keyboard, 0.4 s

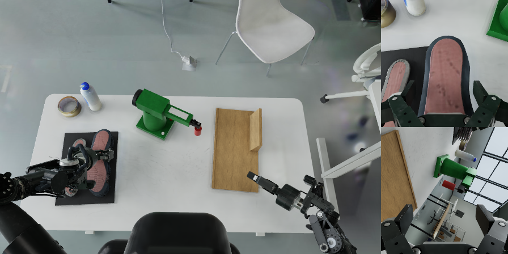R 234 986 242, -74 33 59, -44 -89 -5, 86. L -343 1076 368, 3 83 56, 100 1 -8, 87. Camera 1179, 2 92 40, 100 -2 0

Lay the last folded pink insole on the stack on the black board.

L> a1 r42 s6
